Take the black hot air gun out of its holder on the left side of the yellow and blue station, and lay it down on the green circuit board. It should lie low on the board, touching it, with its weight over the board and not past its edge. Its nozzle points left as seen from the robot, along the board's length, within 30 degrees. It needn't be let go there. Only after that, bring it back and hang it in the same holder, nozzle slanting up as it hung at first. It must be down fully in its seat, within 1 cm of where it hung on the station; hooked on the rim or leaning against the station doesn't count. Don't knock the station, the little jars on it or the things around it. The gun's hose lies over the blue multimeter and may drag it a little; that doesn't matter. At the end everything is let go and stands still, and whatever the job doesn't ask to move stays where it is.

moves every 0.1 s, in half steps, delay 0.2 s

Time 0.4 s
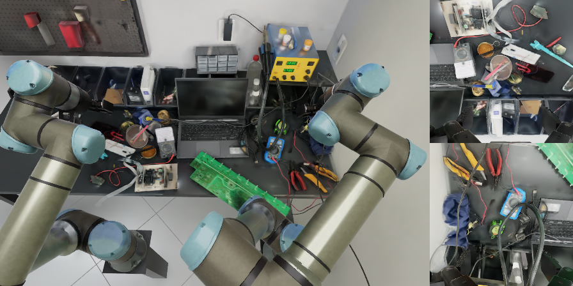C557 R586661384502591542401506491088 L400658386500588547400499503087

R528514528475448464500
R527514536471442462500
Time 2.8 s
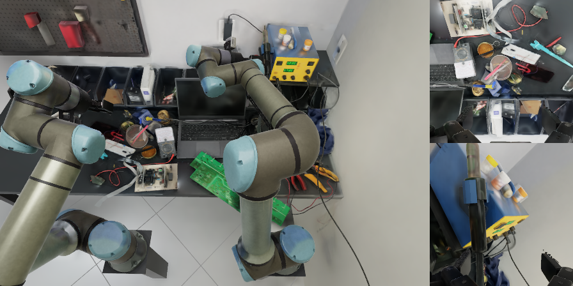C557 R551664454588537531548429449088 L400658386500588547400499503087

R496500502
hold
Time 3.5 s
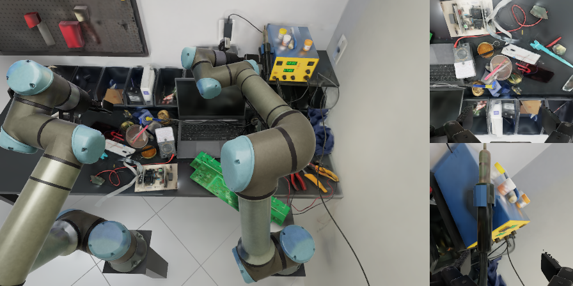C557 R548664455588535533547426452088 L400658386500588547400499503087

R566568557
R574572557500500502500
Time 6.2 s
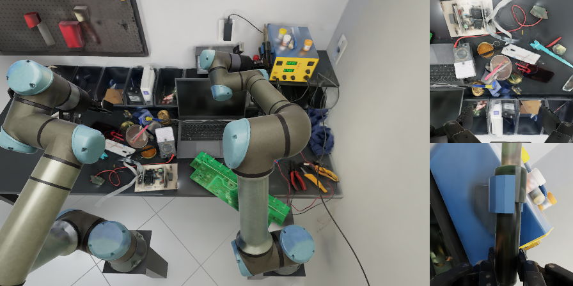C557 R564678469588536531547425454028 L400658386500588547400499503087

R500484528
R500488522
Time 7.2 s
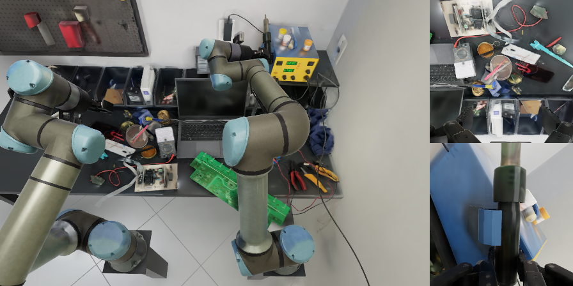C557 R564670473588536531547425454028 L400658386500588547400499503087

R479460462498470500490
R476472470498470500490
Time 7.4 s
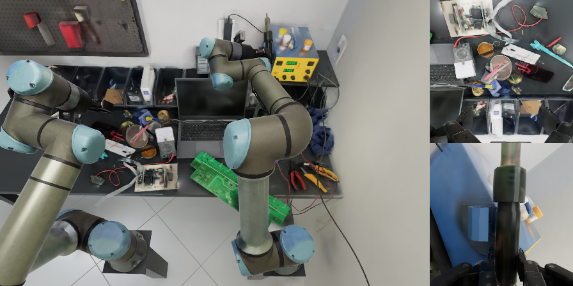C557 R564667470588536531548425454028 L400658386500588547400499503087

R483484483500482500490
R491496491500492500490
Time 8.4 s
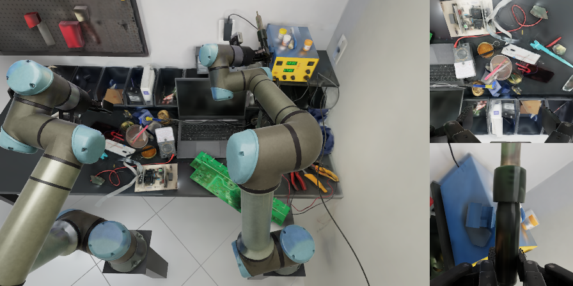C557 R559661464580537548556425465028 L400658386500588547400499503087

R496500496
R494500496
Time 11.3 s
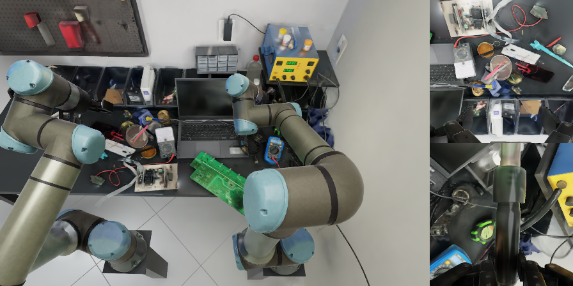C557 R562702422552577536560437549028 L400658386500588547400499503087

R441658263441456542490
R433634287453462541490
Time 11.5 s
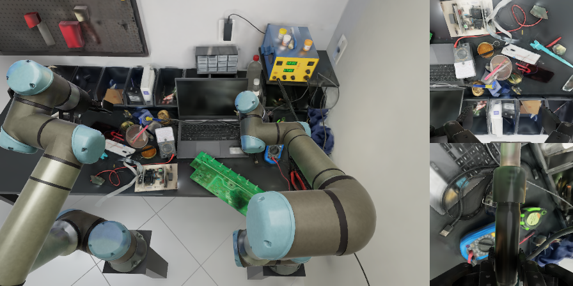C557 R559718400538589523556458571028 L400658386500588547400499503087

R437606321463470537490
R446578364474478528490
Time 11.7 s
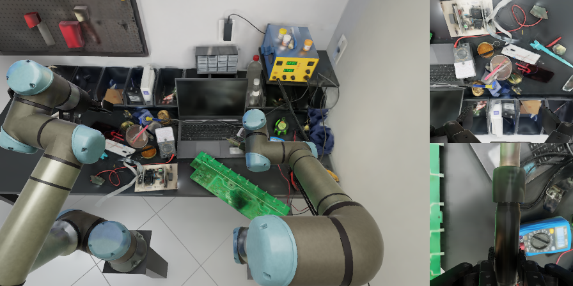C557 R553733379524597510549479584028 L400658386500588547400499503087

R466548415485486519490
R485522463493494508490
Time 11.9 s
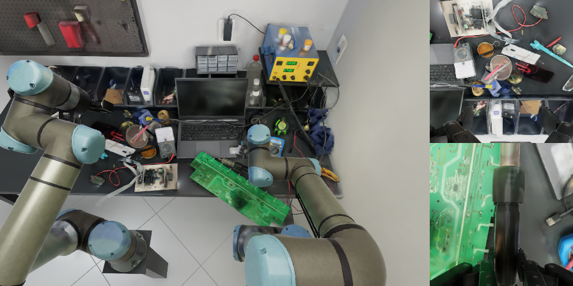C557 R547742363512599501543493590028 L400658386500588547400499503087

R497506492
hold
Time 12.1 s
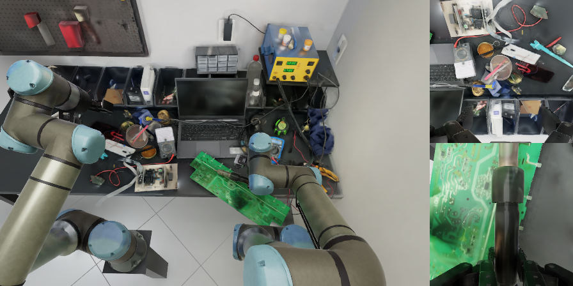C557 R544746356507600498539500592028 L400658386500588547400499503087

hold
hold
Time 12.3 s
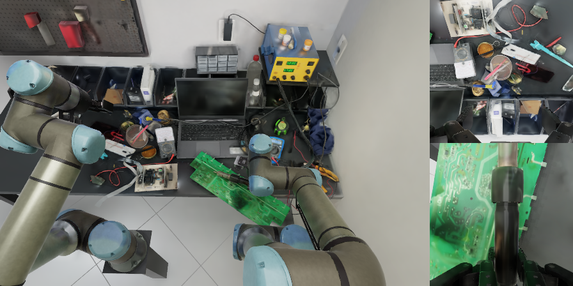C557 R544746355507600497539500592028 L400658386500588547400499503087

hold
hold
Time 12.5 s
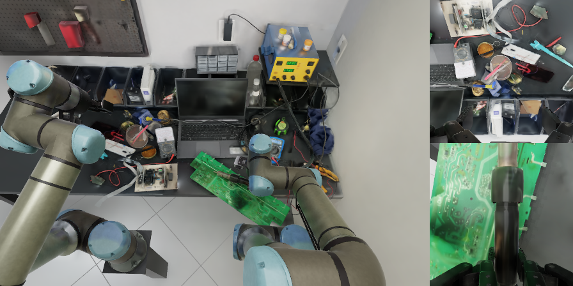C557 R544746355507600497539500592028 L400658386500588547400499503087

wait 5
R498504498
R498508498500502502490
R498510498
R498510496
R498510496
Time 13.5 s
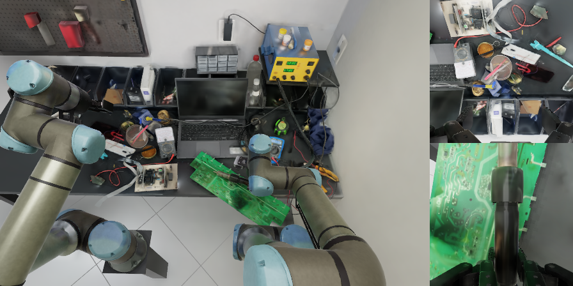C557 R544747355506600497540500592028 L400658386500588547400499503087

R498510496500502502490
R498508498
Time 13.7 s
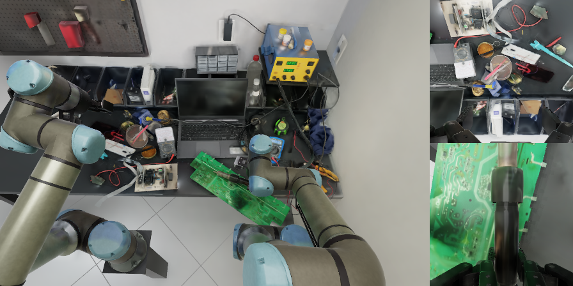C557 R544747355506600497540500592028 L400658386500588547400499503087

R498508498
R498506498
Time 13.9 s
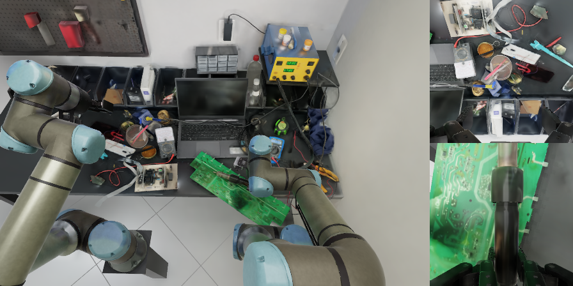C557 R544748355505600497541500591028 L400658386500588547400499503087

R498508496
R498506496
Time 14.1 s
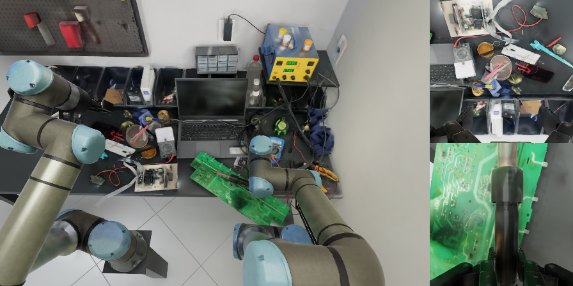C557 R543749355505600497541501591028 L400658386500588547400499503087

R498508496502502500490
R498508496
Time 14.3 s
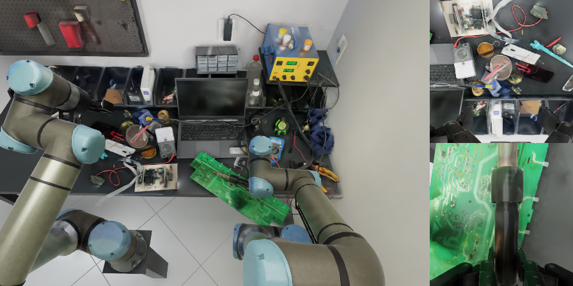C557 R543749355505600497541501591028 L400658386500588547400499503087

R498508496
R498506496
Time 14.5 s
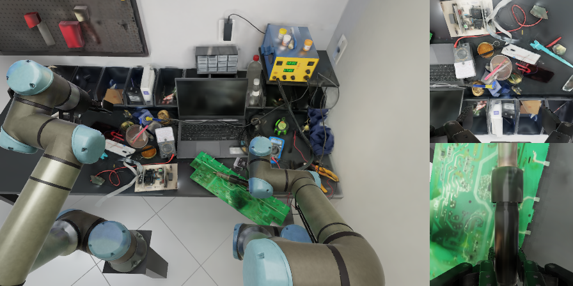C557 R543750355505600498541500591028 L400658386500588547400499503087

R498506496
R498508496
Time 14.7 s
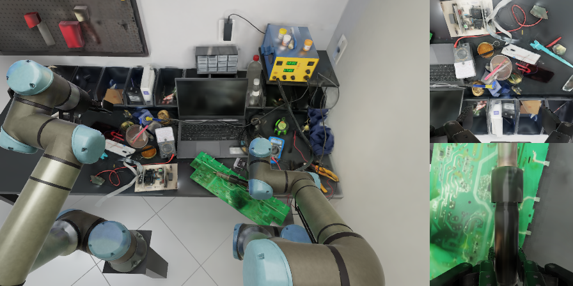C557 R543750355505600498542499591028 L400658386500588547400499503087

R498506496
R498504496
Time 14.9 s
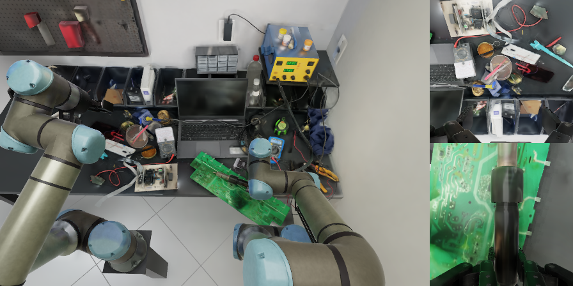C557 R543750355505600498542499591028 L400658386500588547400499503087

R498502496
hold
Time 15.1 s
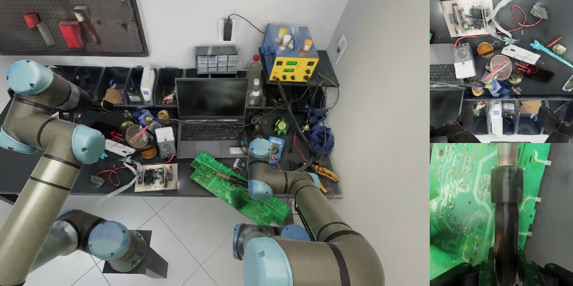C557 R543751355505600498542499591028 L400658386500588547400499503087

hold
hold
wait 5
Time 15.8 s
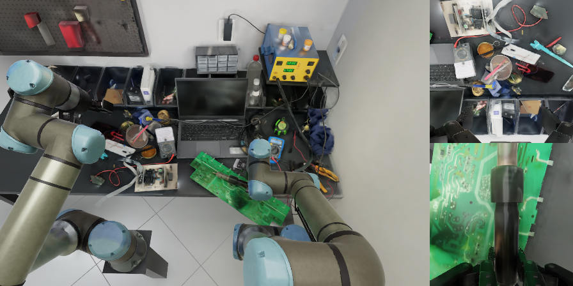C557 R543751354505600498542500591028 L400658386500588547400499503087

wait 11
R500492500
R500484500
R503474514510506499490
R506470529520512497490
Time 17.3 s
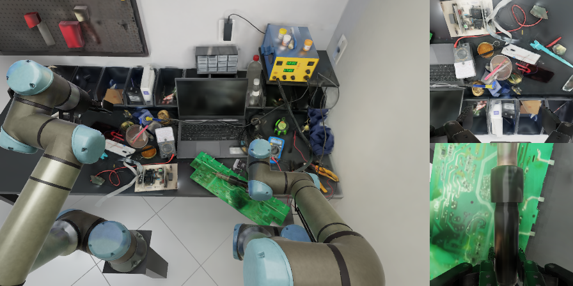C557 R543751354505600498542500591028 L400658386500588547400499503087

R511458547534518494490
R514450555539520493490
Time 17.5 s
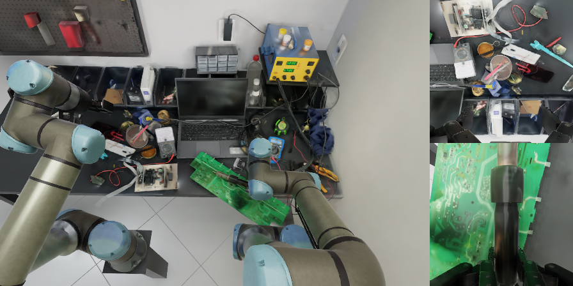C557 R543748355505600501543497590028 L400658386500588547400499503087

R517436571541522493490
R518432580538524495490
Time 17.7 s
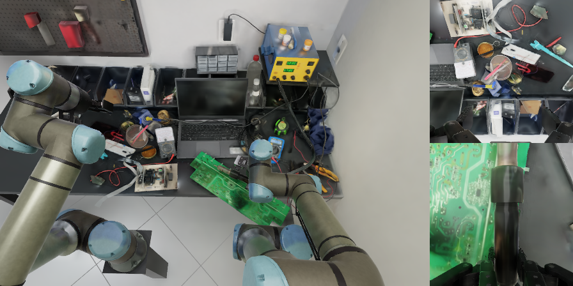C557 R544745359507599511548487587028 L400658386500588547400499503087

R520426586538524495490
R520426586540524495490
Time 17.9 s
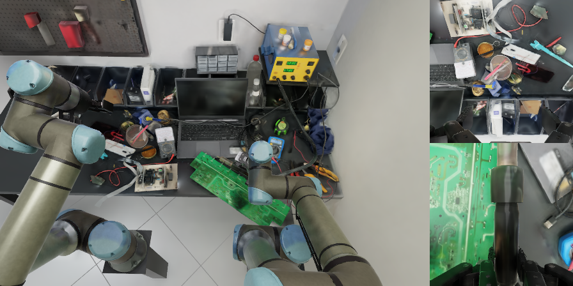C557 R545739365510597522554476581028 L400658386500588547400499503087

R520428588540524495490
R520428590540526497490
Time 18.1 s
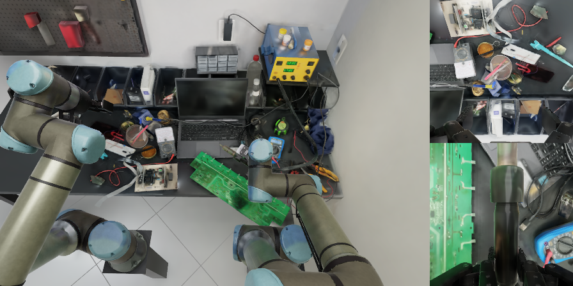C557 R547733373514593533559466573028 L400658386500588547400499503087

R520430590538526497490
R520430590538528497490
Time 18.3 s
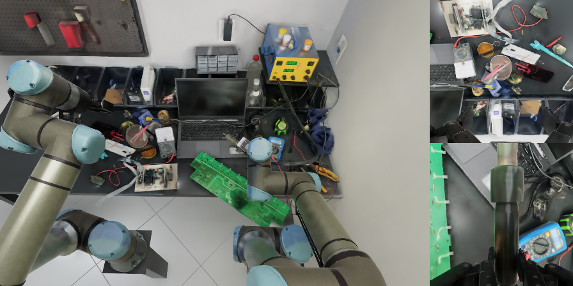C557 R549727380518588543564456563028 L400658386500588547400499503087

R518432589536528497490
R518430589536530497490
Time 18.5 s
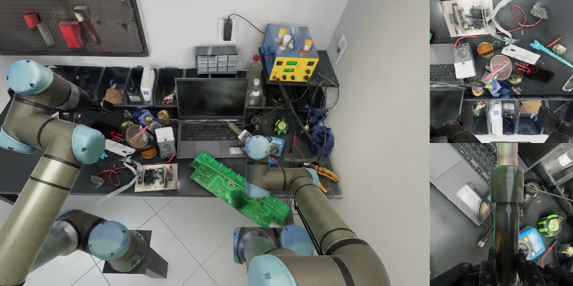C557 R550720388523583551568449552028 L400658386500588547400499503087

R517432591534530496490
R519434592534532496490
